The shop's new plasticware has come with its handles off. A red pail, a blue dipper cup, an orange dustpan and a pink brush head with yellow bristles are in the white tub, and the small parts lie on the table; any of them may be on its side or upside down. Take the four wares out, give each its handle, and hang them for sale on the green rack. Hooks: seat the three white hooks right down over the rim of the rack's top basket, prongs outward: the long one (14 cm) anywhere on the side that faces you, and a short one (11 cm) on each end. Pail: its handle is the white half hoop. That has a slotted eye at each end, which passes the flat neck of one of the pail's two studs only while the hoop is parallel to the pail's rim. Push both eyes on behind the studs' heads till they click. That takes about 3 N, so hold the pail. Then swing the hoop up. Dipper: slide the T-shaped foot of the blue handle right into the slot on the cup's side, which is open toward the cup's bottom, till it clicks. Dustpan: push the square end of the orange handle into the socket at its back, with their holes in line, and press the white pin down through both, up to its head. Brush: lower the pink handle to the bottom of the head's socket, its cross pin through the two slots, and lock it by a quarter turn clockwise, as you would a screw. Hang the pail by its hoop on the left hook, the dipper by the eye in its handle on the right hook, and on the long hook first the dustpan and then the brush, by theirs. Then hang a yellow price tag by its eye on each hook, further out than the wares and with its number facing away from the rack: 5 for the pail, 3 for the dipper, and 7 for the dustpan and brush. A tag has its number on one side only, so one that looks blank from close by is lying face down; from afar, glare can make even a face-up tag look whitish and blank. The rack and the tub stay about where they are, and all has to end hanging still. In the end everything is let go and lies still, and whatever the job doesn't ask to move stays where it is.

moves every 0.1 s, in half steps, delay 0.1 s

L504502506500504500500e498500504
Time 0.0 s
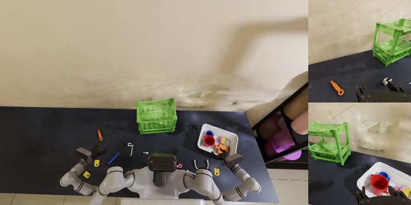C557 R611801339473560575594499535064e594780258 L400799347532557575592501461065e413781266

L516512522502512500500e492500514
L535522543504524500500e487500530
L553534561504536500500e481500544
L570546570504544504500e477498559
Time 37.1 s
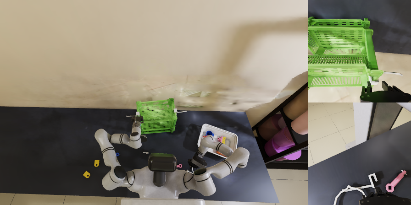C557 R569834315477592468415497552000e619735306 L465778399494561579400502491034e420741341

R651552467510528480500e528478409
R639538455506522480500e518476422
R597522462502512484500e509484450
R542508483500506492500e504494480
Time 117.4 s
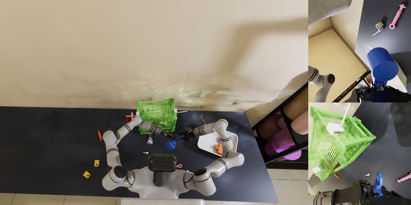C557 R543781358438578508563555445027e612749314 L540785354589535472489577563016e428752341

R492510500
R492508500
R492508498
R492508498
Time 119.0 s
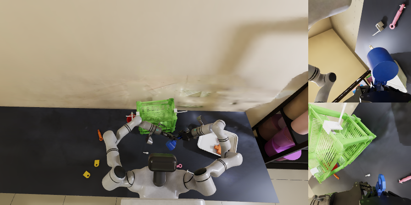C557 R541785358438578508562555444011e610752314 L540785354589535472489577563016e428752341

hold
hold
L502500500500500500514
L502500500500500500513
L500500500500500500512
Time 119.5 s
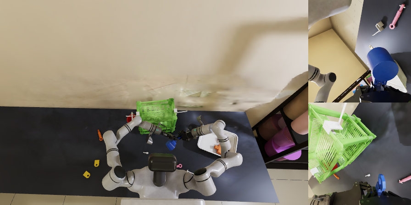C557 R541785358438578508562555444012e610752314 L540785354589535472489577563021e428752341

hold
hold
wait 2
L490496502
L478492504
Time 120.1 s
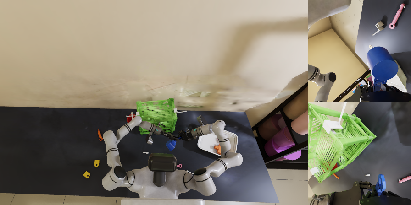C557 R541785358438578508562555444012e610752314 L540785354589535472489577563028e428752341

L472490511
L472492509
L476492509
L482496506
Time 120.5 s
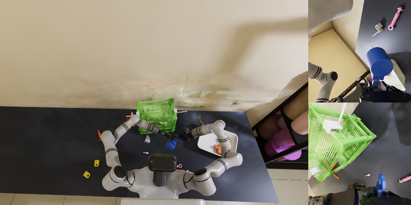C557 R541785358438578508562555444012e610752314 L535783356589535472489577563028e425750341

L466464511
L446434517
L462452515
L486488504
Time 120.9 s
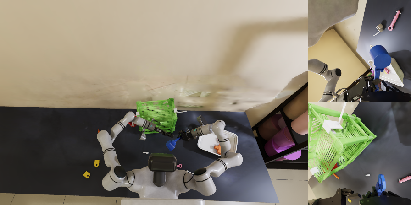C557 R541785358438578508562555444012e610752314 L528775358590535472489577563028e421746340

hold
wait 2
R502506506500500498490e500500502
R509520524506502492490e498496504
R517536550514504482490e498490508
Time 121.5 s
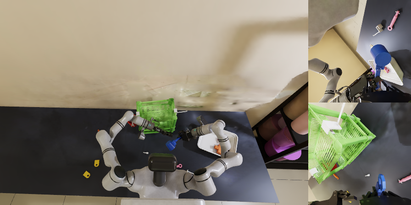C557 R541786359439579508563554444012e610752315 L527774358589535472489577563028e420745340

R528548571521502472490e498484512
R542554591531500463490e498480514
R556556605537498457490e498478514
R569548612541492451490e496474516
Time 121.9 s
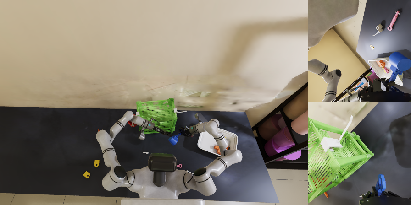C557 R546795371454586520571550450012e610750317 L527774358589535472489577563028e420745340

R573534618547486447490e496472518
R573516620549478445490e496472516
R565498613547470445490e494472516
R552482605545468445490e494470516
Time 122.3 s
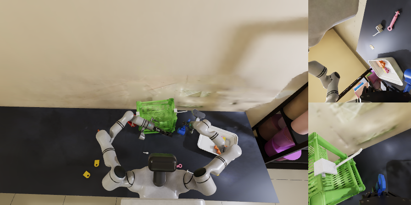C557 R562805396486587547593528476012e609744320 L527774358589535472489577563028e420745340

R536474593543466449490e494472514
R520468578537464453490e496476512
R509468560529468461490e496480510
R501472542521476472490e496484508
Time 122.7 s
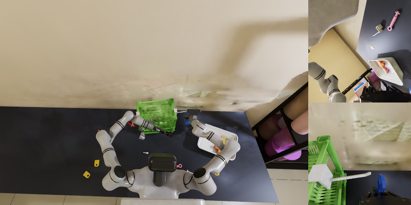C557 R569802413500574567600497503011e608740323 L527774358589535472489577563028e420745340

R499480526514484482490e498488504
R498488512506492492490e498494502
R500490506
R502492504
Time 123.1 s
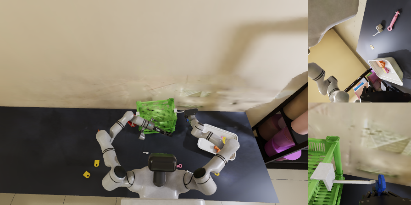C557 R568800417501569573598486512012e608738323 L527774358589535472489577563028e420745340

R502492504
R502492504
R502492504
R502496502
hold
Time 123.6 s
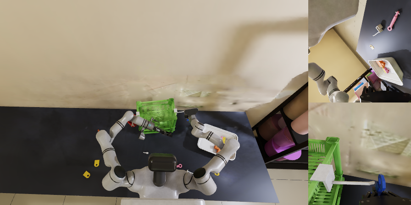C557 R569799417501569573598486512012e608738323 L527774358589535472489577563028e420745340

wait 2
R496498500502500498490
R492498500504498498490
R490502498
R492506496
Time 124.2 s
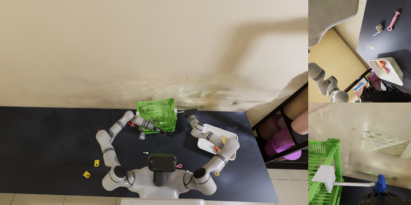C557 R568798418501567574598485512011e608738324 L527774358589535472489577563028e420745340

R492508496
R490510496
R488508498
R488506498
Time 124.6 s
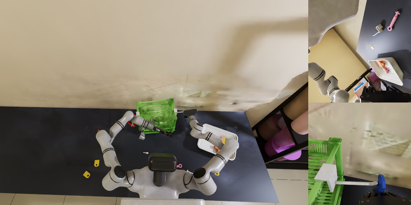C557 R567799418501567574598485512011e607739324 L527774358589535472489577563028e420745340

R490504498
R492506498
R490506498
R492506496
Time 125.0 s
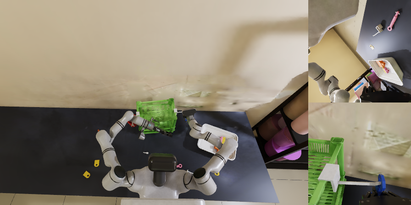C557 R565800418501567574598485512012e606739325 L527774358589535472489577563028e420745340

R494504498
R496504498
R498504498
hold
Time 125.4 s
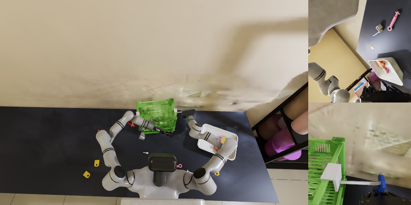C557 R565800418501567574598485512012e606740325 L527774358589535472489577563028e420745340

R498504498
R498504498
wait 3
R494504498498500498490
R488508496
R478504499
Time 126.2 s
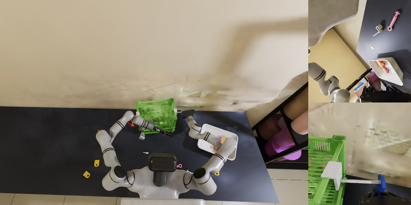C557 R564801417502568574598484512011e605740326 L527774358589535472489577563028e420745340

R476502499
R472502499
R472504499
R472502499
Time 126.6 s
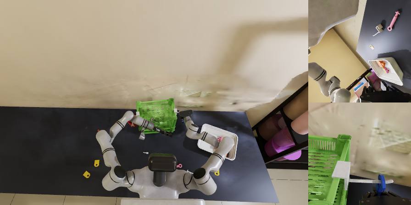C557 R560802417502568573598484512011e602741328 L527774358589535472489577563028e420745340

R474500499
R478500499
R482502498
R490502500
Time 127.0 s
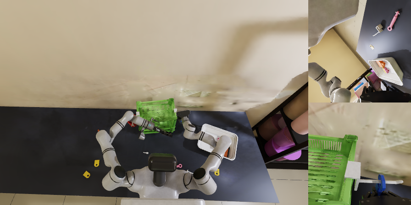C557 R556802416502568573598484512012e600742330 L527774358589535472489577563028e420745340

R496504500
R498504502
R498504500
R500502500500500500514
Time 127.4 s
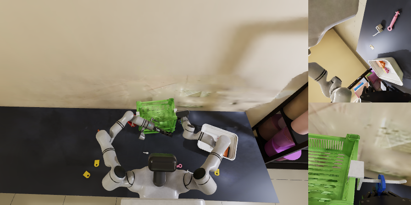C557 R555803416502568573598484512012e599743330 L527774358589535472489577563028e420745340

R500500500498500500512
R500500500498500500510
hold
hold
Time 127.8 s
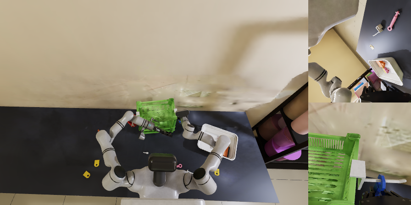C557 R554803416502568573598484513022e599743330 L527774358589535472489577563028e420745340

hold
hold
R500480480
R499462460
R501460460
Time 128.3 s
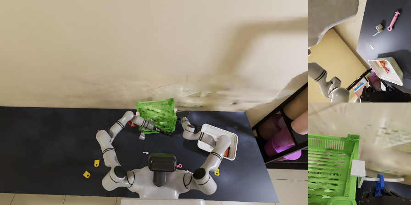C557 R554801413501568573598484513022e600742330 L527774358589535472489577563028e420745340

R505468468
R504484482
R502496494
hold
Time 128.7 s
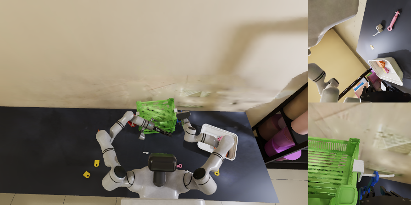C557 R554796408502568573598484513022e602738329 L527774358589535472489577563028e420745340

hold
hold
hold
hold
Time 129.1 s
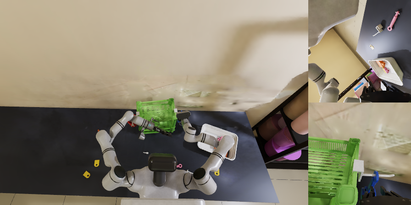C557 R554796408501568573598484513022e602738329 L527774358589535472489577563028e420745340

hold
hold
hold
hold
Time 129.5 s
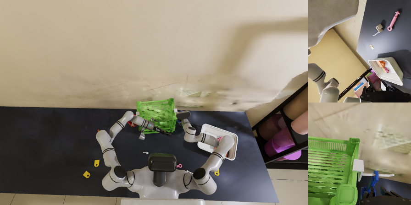C557 R554796408502568573598484513022e602738329 L527774358589535472489577563028e420745340

hold
hold
hold
hold
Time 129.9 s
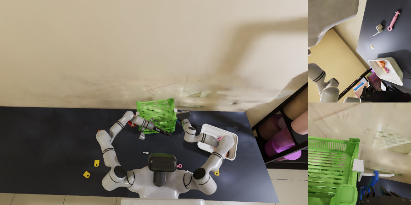C557 R554796408502568573598484513022e602738329 L527774358589535472489577563028e420745340

hold
hold
hold
hold
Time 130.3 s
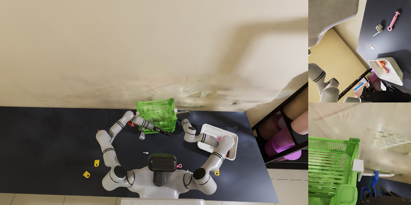C557 R554796408502568573598484513022e602738329 L527774358589535472489577563028e420745340

hold
hold
hold
hold
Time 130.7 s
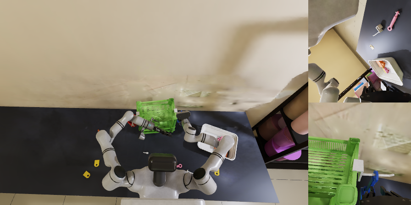C557 R554796408502568573598484513022e602739328 L527774358589535472489577563028e420745340

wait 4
R506514490496502502500e504506496
R527554459482510504500e510518488
R550604411460518507500e519532476
R561642359442524509500e525546461
R558654315430528514500e529556449
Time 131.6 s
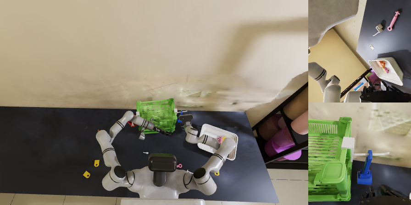C557 R562810396505581559599489506022e605743325 L527774358589535472489577563028e420745340

R541646277422530518500e529560437
R518620256420528522500e528560429
R494584252423524526500e524554423
R477548270431522528500e520546424
